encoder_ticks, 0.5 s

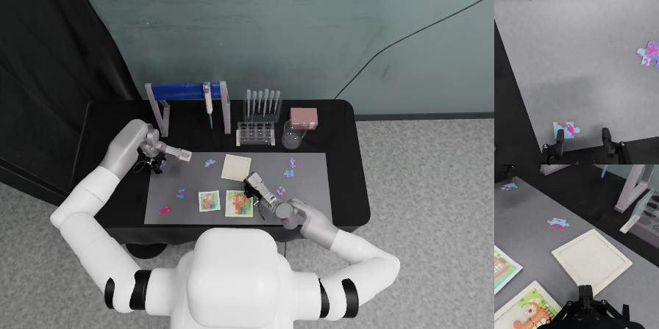R joints 23 48 -64 -113 43 20 -18, 402 -19 56, 64 58 -50, 71 -70 9, 0. L joints -68 49 78 -73 12 15 -79, 465 334 48, -1 0 -100, -99 12 1, 51. Camera 19 -30 1186, 38 1 -93, 4 -100 1
2307,2589,1321,767,2537,2275,1849,0,1270,2611,2932,1214,2186,2222,1147,51

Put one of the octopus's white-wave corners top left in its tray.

2282,2565,1334,845,2560,2192,1881,0,1220,2559,3024,1336,2135,2160,1202,51
